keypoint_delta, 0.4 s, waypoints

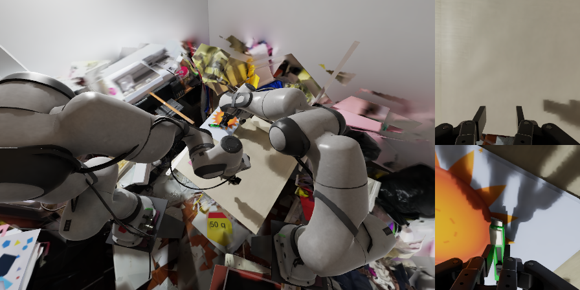R 19 834 673, -41 91 3, -13 -3 -99, 18. L 37 760 257, 0 100 0, 85 0 -53, 40. Camera 864, -1 85 52, 100 1 0

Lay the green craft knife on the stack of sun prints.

R499505503503499532496500478 L500500500496500502503500497
